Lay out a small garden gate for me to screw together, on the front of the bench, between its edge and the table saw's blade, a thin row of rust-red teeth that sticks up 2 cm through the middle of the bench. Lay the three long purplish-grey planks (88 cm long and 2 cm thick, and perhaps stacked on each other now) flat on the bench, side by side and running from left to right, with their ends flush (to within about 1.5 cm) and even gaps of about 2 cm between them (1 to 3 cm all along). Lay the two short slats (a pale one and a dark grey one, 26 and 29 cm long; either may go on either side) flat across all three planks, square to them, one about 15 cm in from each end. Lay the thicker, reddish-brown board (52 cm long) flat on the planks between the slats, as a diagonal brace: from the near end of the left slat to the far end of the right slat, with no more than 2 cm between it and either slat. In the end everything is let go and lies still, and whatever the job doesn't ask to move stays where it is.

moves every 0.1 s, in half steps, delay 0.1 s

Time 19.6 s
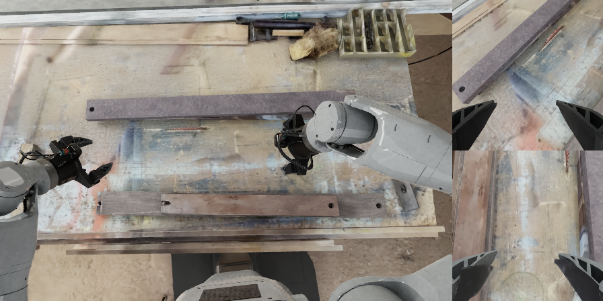C577 R537695294469595500500500600079e613605248 L409698295534582547567514427079e394653186

R517508526 L512510522498510503500
R518510524499500497500 L509508523497510505500
R519512522 L510508521497510505500
R517512521499500497500 L510508521495510504500
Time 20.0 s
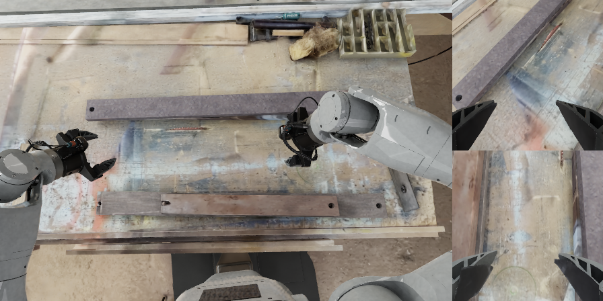C577 R540697299470595500499500600079e612605249 L411700299534584543562515423079e392651192

R517512521 L511508519495510504500
R517512521499498497500 L510506521497510505500
R514510514 L509506516498506503500
R513510513 L508506517498506503500
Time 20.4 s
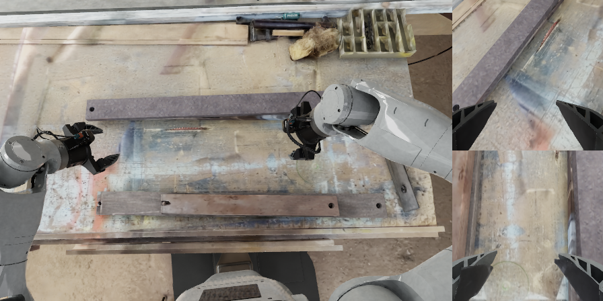C577 R543699303471596500499500600079e611605251 L413702303534586539557514419079e391650199

R515510517499500497500 L509508518497508505500
R519512522 L514508522497510505500
R517512521 L514508522496510502500
R517514521499500497500 L513508523496510502500
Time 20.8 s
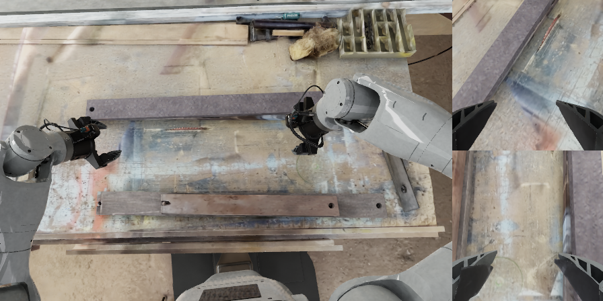C577 R546701308472596500499500600079e609605253 L414704306533588534551514415079e391650205

R517512521 L513508523497510505500e499492538
R517512521499498497500 L514506522497510505500e500490536
R514510514 L509504516498508503500
R514510514499500497500 L510506517496508502500
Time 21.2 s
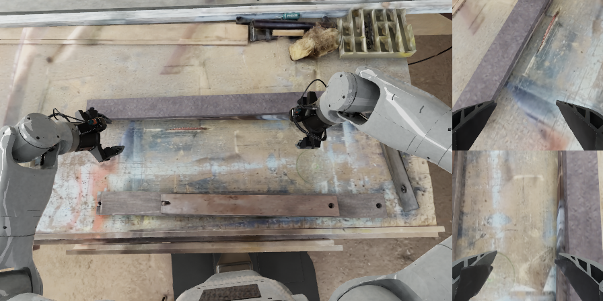C577 R549703312473596500499499600079e608605255 L416705310532590530546514412079e392650212

R515510517 L511508519496508502500
R517512521499498497500 L513508523498508503500
R518512519 L513508523498510503500e503490536
R520512521498500496500 L514508522495510504500e503486538
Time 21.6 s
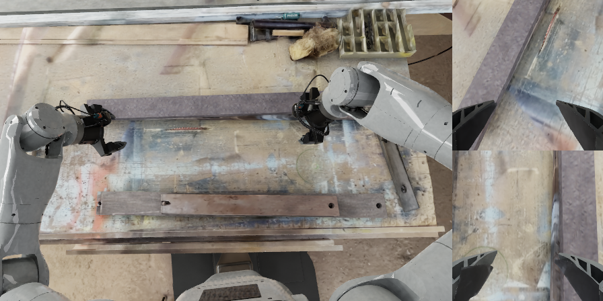C577 R552704316474597500498499600079e606606257 L418707314531591526540512409079e393650218

R519514522 L510506521497510505500
R516512523499500497500 L514506522497510505500
R513510513 L512506515496506502500
R513510513499498497500 L510506517496508502500
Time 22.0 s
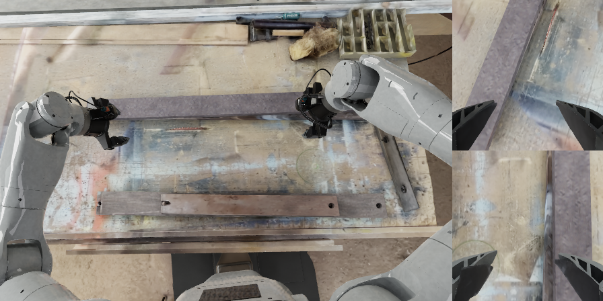C577 R555706320476597500499500600079e604606260 L419708318529593522535511407079e395649225

R515510517 L509508518498510503500e505486532
R517512521 L514508522498510503500e507482536
R517512521499500497500 L510508521497508505500
R517512521 L512508522495510504500
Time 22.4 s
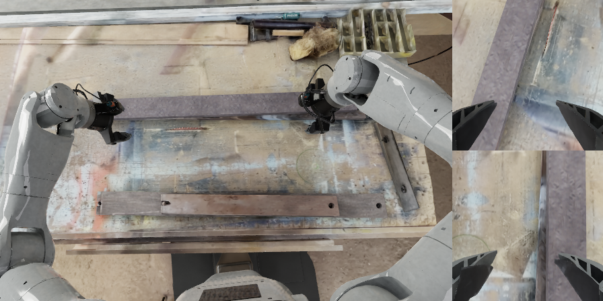C577 R558708325477597500498500600079e601607262 L420710322527594518529510405079e397647231

R517512521499500497500 L514508522495510504500
R517512521 L512508522497508505500
R512508515 L510506517498508503500e508482527
R512508515499500497500 L512506515496508502500e507478529
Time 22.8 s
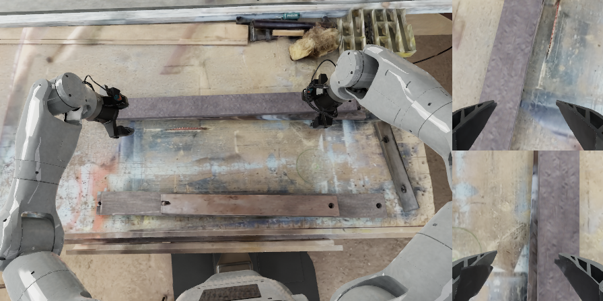C577 R562710329478598500498500600079e599609265 L423712326526595514523508403079e401646238

R512510518 L507506519497508505500
R514512519 L513508521497510505500
R517512518499498497500 L513508521497510505500
R512510518 L512506518495508504500
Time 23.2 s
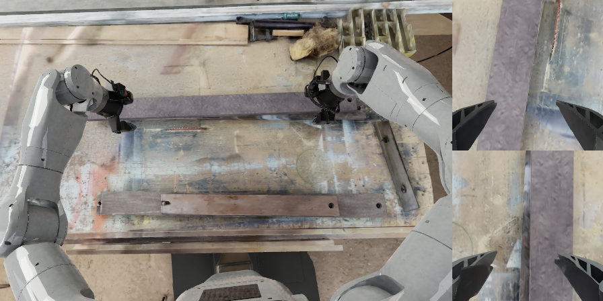C577 R564712333480598500498499600079e596611267 L424713329523597510516506402079e404643244

R510508517 L510506517496506502500
R513508513 L509506516498506503500e514480526
R511506512 L508506513498506503500e512478522
R508506510498500499500 L504504512498506503500
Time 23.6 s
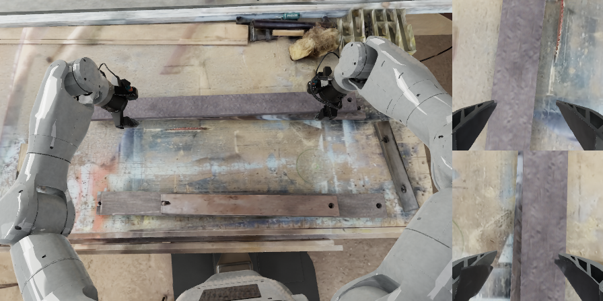C577 R567714336481598500497499600079e594612269 L425715332521598507512504401079e407642249

R506506509 L508502510499504502500
R504506508 L509502508499504502500
R504504508 L509504508499506502500
R504504508 L507504507
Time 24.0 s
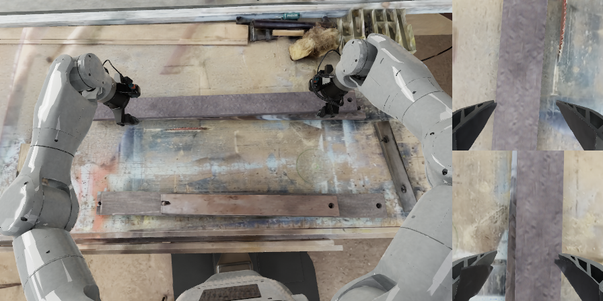C577 R568715338481598500497500600079e592614270 L426715334520598506509504401079e410640252

R503504507499500497500 L506502506497504501500e510484517
R504504505 L506502506e510482517
R504502505 L502502508498504503500
R507504504 L506502506
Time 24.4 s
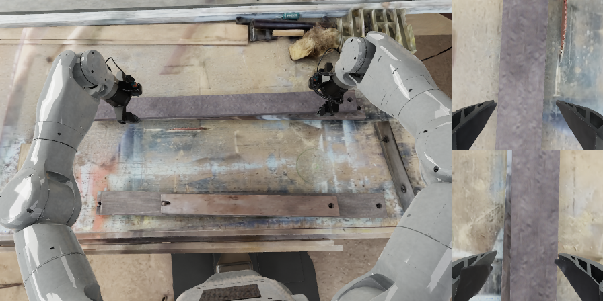C577 R569715340482598500497500600079e590615271 L426716335519598504507502400079e412638255

R505504503 L508502506
R503504502 L506502506499504502500
R502502504 L506502506
R502502504 L508502506
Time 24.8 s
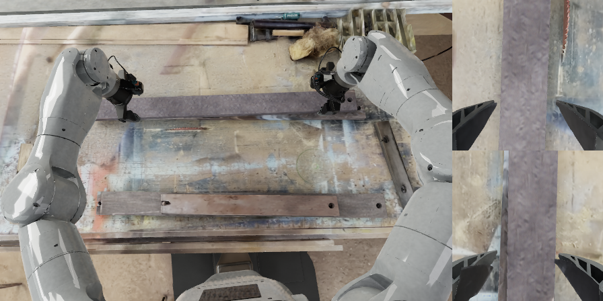C577 R570716341482598500497500600079e589616272 L427716337518598503506502400079e414637257

R502504504 L507502504499504502500
R502504504 L506502506e513486513
R502504504 L506502506e513484513
R502502504 L499502504498502503500
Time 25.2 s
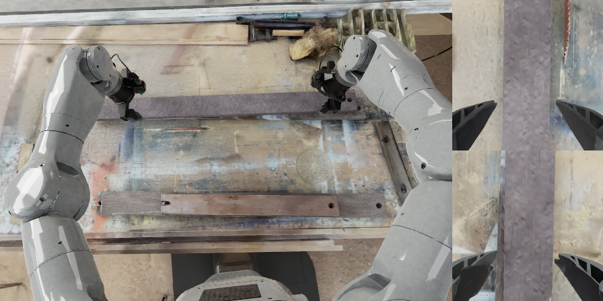C577 R571716342482598500497500600079e588617272 L427717337518598502504502400079e417636259

L503502502
L506500502
hold
L506500499
